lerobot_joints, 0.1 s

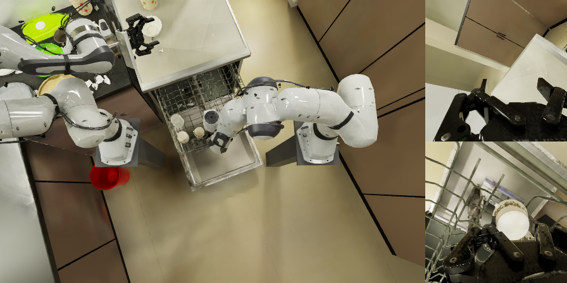R joints 89 75 -2 -103 29 177 5, 72 24 -307, 0 0 -100, -79 61 -1, 58. L joints -67 -50 53 -168 -128 164 55, 364 246 263, 52 -81 -28, -52 -4 -86, 88. Camera -254 28 1129, 18 -1 -98, -1 -100 0
{"right_j1.pos": 89.0, "right_j2.pos": 74.5, "right_j3.pos": -2.2, "right_j4.pos": -103.0, "right_j5.pos": 28.6, "right_j6.pos": 177.0, "right_j7.pos": 5.3, "right_grip.pos": 66, "left_j1.pos": -66.7, "left_j2.pos": -49.5, "left_j3.pos": 52.8, "left_j4.pos": -167.7, "left_j5.pos": -127.8, "left_j6.pos": 163.6, "left_j7.pos": 55.5, "left_grip.pos": 100}

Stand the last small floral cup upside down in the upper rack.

{"right_j1.pos": 89.1, "right_j2.pos": 75.0, "right_j3.pos": -2.4, "right_j4.pos": -102.6, "right_j5.pos": 28.6, "right_j6.pos": 176.9, "right_j7.pos": 5.5, "right_grip.pos": 21, "left_j1.pos": -66.8, "left_j2.pos": -49.6, "left_j3.pos": 52.9, "left_j4.pos": -167.7, "left_j5.pos": -127.8, "left_j6.pos": 163.6, "left_j7.pos": 55.6, "left_grip.pos": 100}
